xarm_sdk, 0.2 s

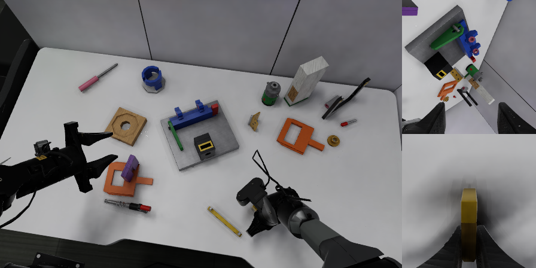R 238 -197 14, 2 -1 -100, 77 -64 2, 10. L 294 191 245, 64 -50 -58, 74 23 63, 45. Camera 101 -46 870, 38 6 -92, 16 -99 0
right.set_servo_cartesian([238.2, -197.4, 14.1, 178.7, 0.1, 50.5])
right.set_gripper_position(85)
left.set_servo_cartesian([294.3, 191.2, 245.5, 132.4, 31.5, 77.4])
left.set_gripper_position(385)

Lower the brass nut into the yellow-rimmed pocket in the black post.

right.set_servo_cartesian([240.3, -196.9, 24.0, 178.6, -0.6, 50.7])
right.set_gripper_position(0)
left.set_servo_cartesian([291.7, 187.9, 244.6, 131.2, 28.9, 74.5])
left.set_gripper_position(288)
